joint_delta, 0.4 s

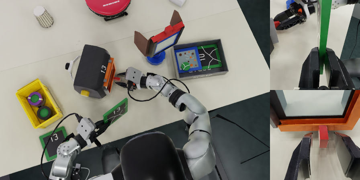R joints -49 -29 54 38 43 -6 29, 358 9 35, 45 82 -34, 88 -48 0, 29. L joints 15 60 1 -36 -48 20 -39, 191 89 119, 36 -87 -35, -88 -44 20, 7. Camera 81 20 955, 23 -7 -97, -28 -96 0

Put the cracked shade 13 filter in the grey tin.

R535418495380516529485501 L358628503516506568434493
